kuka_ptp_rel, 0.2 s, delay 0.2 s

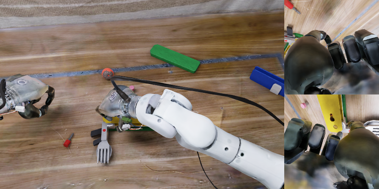R joints -18 -30 -50 -121 -62 -10 59, 488 53 92, 11 1 -99, -84 -53 -10, 24, tips -9 -142 244, -9 -173 244, 5 -144 145, 30 -140 147, 46 -147 132. L joints -65 78 148 -112 13 4 9, 549 231 131, 17 -10 -98, 95 -26 19, 0, tips -38 160 225, -40 168 225, -22 150 141, 1 149 140, 15 160 128. Camera 29 42 881, 57 -9 -82, -15 -99 0

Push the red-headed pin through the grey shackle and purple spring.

R: PTP_REL {A1 3.19, A2 3.06, A3 -3.18, A4 3.98, A5 -0.50, A6 3.57, A7 -0.87}
R: GRIP(26.9)
L: PTP_REL {A1 -3.07, A2 -0.63, A3 3.18, A4 3.51, A5 1.10, A6 -3.95, A7 1.68}
